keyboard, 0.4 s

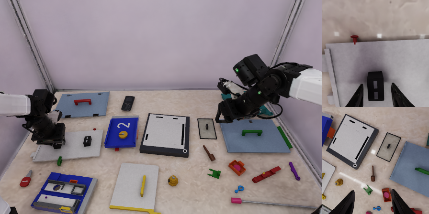R 218 472 501, -30 88 36, 91 14 40, 59. L -405 630 529, -3 97 24, 100 0 10, 44. Camera 664, 0 65 76, 100 0 0

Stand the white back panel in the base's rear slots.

L> a2 f4 s1 k1
